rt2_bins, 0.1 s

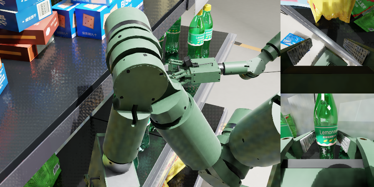R 486 -208 116, 89 45 -5, 45 -89 0, 61. L 335 422 170, 24 -1 -97, 60 -79 16, 85. Camera 131 705 685, 33 -77 -55, -92 -40 0

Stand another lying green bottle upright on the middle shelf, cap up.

0 126 127 129 129 128 128 27 128 128 128 128 128 128 0
